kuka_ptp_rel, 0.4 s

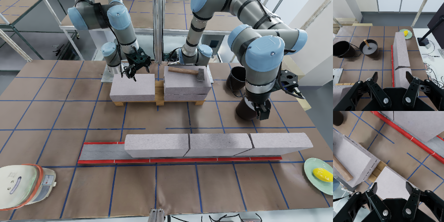R joints 107 -100 106 -98 -82 -21, 356 -90 308, -3 14 -99, 62 -78 -13, 89. L joints -85 -105 -73 -86 121 -84, 623 425 386, 2 51 -86, 100 0 2, 88. Camera 890 13 829, -50 5 -86, 3 100 4

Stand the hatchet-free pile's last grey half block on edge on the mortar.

R: PTP_REL {A1 1.46, A2 -11.70, A3 13.09, A4 -1.17, A5 -3.07, A6 14.99}
L: GRIP(88.6)
